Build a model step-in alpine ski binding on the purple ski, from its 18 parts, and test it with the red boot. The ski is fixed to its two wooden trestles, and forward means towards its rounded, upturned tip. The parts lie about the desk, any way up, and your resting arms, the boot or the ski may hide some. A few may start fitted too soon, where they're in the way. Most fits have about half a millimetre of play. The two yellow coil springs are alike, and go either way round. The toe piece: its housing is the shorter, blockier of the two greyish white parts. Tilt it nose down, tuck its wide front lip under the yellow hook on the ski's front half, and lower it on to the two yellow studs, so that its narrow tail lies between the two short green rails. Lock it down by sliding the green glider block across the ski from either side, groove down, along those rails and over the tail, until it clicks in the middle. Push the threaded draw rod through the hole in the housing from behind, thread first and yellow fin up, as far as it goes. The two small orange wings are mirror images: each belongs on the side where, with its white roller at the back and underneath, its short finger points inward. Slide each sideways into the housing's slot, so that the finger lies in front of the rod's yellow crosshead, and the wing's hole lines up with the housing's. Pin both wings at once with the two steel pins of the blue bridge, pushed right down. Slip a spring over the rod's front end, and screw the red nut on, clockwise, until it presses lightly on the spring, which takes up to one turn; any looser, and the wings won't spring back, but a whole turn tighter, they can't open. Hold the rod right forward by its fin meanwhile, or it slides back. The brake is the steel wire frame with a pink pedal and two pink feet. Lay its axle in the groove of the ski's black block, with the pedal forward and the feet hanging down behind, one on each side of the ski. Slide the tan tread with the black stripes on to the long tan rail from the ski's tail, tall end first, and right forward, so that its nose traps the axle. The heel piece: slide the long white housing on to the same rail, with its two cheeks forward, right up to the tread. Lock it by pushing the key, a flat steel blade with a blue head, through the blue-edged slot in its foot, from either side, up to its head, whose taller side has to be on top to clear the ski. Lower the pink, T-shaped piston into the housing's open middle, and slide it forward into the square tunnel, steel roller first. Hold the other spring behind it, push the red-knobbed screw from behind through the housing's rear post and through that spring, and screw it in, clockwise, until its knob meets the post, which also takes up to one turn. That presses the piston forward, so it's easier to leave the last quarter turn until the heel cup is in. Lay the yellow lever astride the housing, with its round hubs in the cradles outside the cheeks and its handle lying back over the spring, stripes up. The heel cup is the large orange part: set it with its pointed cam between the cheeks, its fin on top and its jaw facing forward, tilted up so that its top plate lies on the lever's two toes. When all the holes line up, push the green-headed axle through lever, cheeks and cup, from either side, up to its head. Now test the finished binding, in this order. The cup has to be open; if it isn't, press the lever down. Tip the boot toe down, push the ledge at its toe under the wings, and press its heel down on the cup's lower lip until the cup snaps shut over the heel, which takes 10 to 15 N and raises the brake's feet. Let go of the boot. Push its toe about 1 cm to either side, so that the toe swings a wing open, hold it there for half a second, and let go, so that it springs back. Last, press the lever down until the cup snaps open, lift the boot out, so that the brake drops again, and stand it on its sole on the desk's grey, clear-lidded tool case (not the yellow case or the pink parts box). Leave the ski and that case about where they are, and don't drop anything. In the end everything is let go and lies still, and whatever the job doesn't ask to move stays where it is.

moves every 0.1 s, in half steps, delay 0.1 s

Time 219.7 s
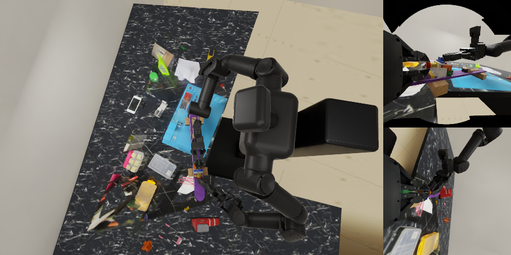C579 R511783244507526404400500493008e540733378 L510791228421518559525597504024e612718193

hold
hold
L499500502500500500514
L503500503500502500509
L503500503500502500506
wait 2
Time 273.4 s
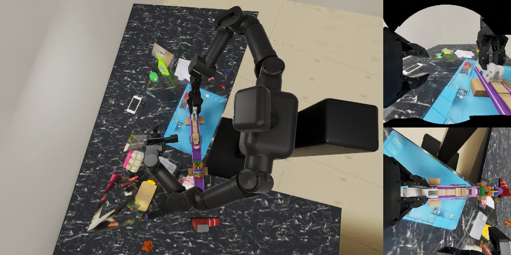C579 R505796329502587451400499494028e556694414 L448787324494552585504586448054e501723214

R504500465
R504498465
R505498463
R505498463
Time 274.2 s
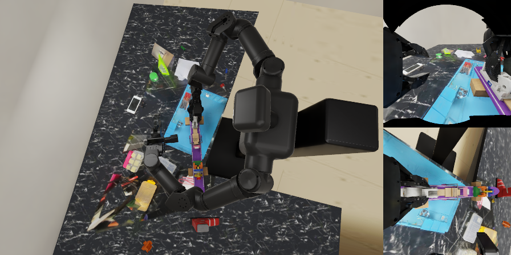C579 R506796316502587451400499494028e548696409 L448787324494552585504586448054e501723214

R504498476
R503498482
R503498482
R503498482
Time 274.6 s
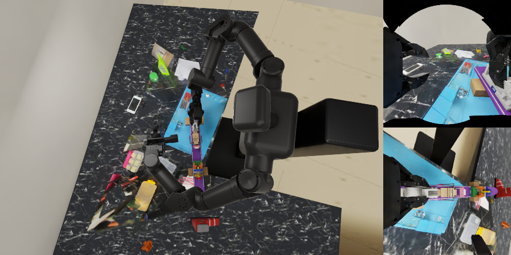C579 R506796312502587451400499494028e545698407 L448787324494552585504586448054e501723214

R503498484
R503498488
R503498488
R502498486
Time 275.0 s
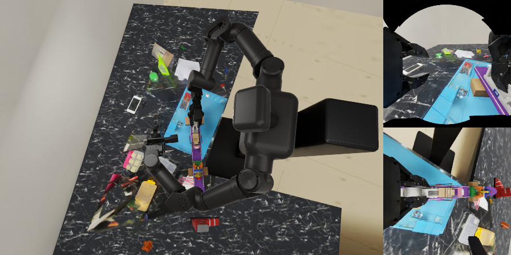C579 R506796310502587451400499494028e544698406 L448787324494552585504586448054e501723214

R503498488
R503498493
R502498494
R502498494
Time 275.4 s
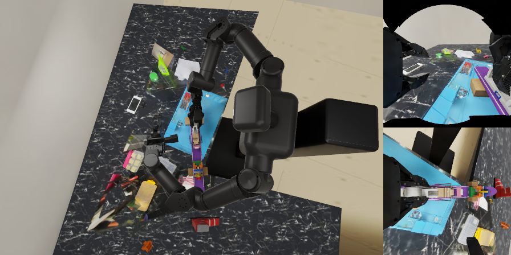C579 R506796309502587451400499494028e543699406 L448787324494552585504586448054e501723214

R502498494
R502498494
R502498494
R502498494
R502498494
R502498494
R502498494
R502498494
R502498494
R502498494
R502498496500500500514
R501498498500500500510
R503498499500500500506
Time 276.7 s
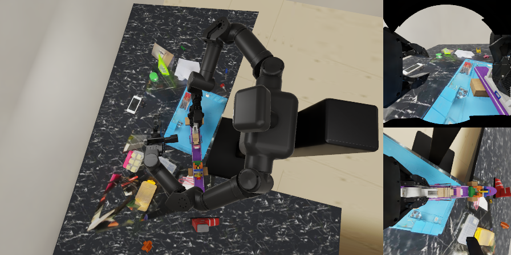C579 R506796308502587451400499494036e543698406 L448787324494552585504586448054e501724214

hold
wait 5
R498474514 L505508489508498508500
R498448530 L509518478518494514500
R491454527 L515524476513496510500
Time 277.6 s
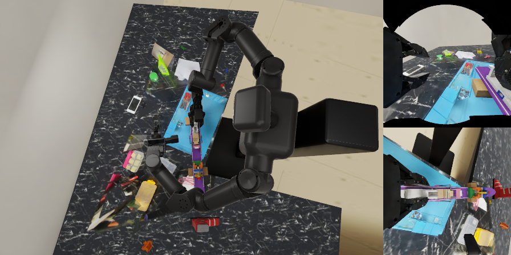C579 R507791311503587451400500494036e545696408 L448788322489545589500589455054e503725211

R501456529 L517522481509498508500
R515450537504500500500 L512514483514496513500
R515444546506502501500 L514522478515494511500
R505462524 L513516486508498506500
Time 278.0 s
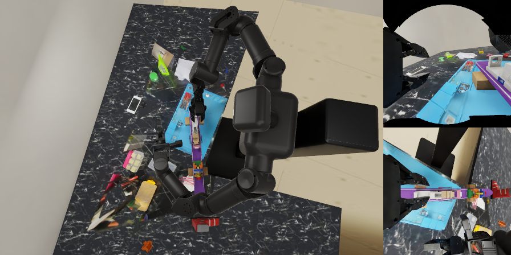C579 R510782318503588453400500495036e552690412 L450792319483535592494593464054e508728207

R508468527504502502500 L507506494
R521460542506502501500
R523450549508502501500
R512468529
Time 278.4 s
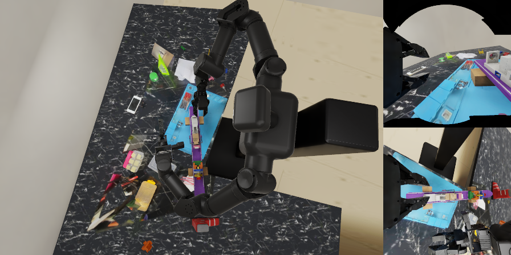C579 R514775326503590456400501496036e560686416 L451793318483534592493593464054e509729205

R512478533506502502500
R526478552508502501500
R531474561511504500500
R517484536506502501500
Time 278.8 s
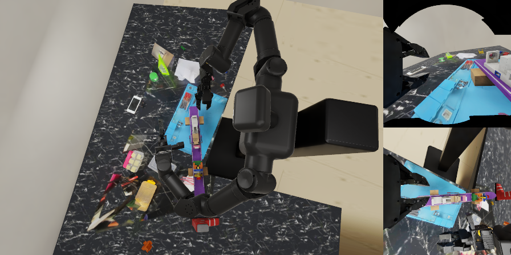C579 R519770335502592462400501498036e571683419 L451793318483534592493593464054e509729205

R516490535506502502500
R530492552509502499500
R534490562509504499500
R519494536
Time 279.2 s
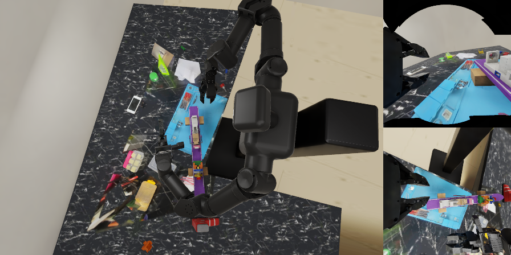C579 R524768345501594467400501499036e584683420 L451792318483534592493593464054e509729205

R522498535504502500500
R530498552509500499500
R537500561509504499500
R525502534
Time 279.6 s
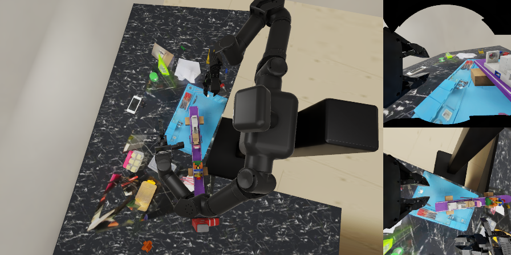C579 R529767355500596472400500500036e597684418 L451792318483534592493593464054e509729205

R525506534505504498500
R533508551509502499500
R539510562509502499500
R526506537
